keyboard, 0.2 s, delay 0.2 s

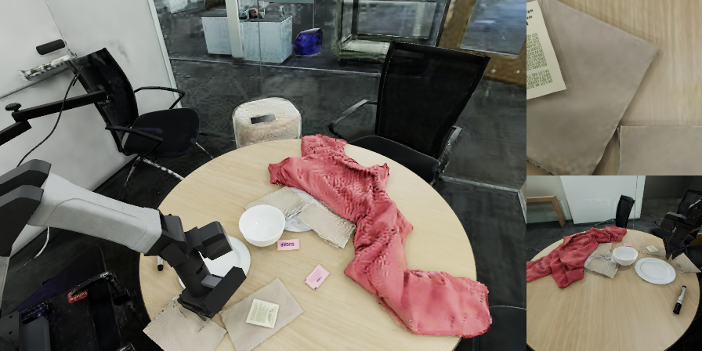R -182 674 343, 28 92 -27, -55 -7 -83, 27. Camera 689, -5 63 77, 100 8 0

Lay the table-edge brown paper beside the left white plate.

> d2 r3 l1 x27
